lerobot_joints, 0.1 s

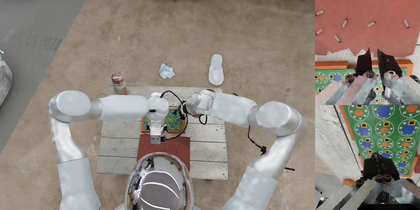R joints 53 64 -114 89 -103 12 19, 555 -53 395, 24 41 -88, -97 14 -19, 2. L joints -50 -74 99 -95 -5 -20 55, 428 26 389, -2 -1 -100, 2 100 -1, 10. Camera -29 -4 1602, 46 3 -89, 5 -100 -1
{"right_j1.pos": 53.3, "right_j2.pos": 64.2, "right_j3.pos": -113.7, "right_j4.pos": 89.4, "right_j5.pos": -103.5, "right_j6.pos": 12.5, "right_j7.pos": 18.6, "right_grip.pos": 3, "left_j1.pos": -50.2, "left_j2.pos": -73.7, "left_j3.pos": 98.6, "left_j4.pos": -94.6, "left_j5.pos": -5.3, "left_j6.pos": -20.1, "left_j7.pos": 54.6, "left_grip.pos": 10}

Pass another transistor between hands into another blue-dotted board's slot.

{"right_j1.pos": 53.2, "right_j2.pos": 70.8, "right_j3.pos": -115.3, "right_j4.pos": 82.2, "right_j5.pos": -108.1, "right_j6.pos": 12.5, "right_j7.pos": 26.7, "right_grip.pos": 0, "left_j1.pos": -48.5, "left_j2.pos": -72.1, "left_j3.pos": 97.4, "left_j4.pos": -99.3, "left_j5.pos": 5.0, "left_j6.pos": -21.6, "left_j7.pos": 53.0, "left_grip.pos": 10}
